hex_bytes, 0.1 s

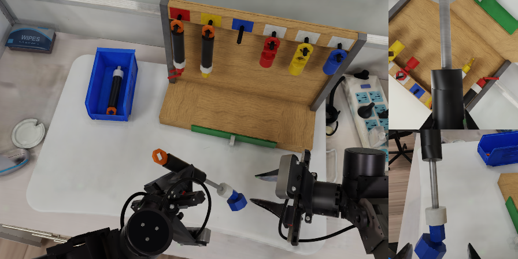R 124 634 161, -88 41 25, 29 4 96, 46. L -17 589 184, 44 38 82, -72 69 6, 24. Camera 817, 0 91 41, 100 0 0

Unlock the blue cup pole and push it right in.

7FB7EF82D8377EA7F979F7EF8027F08037FA833FFF
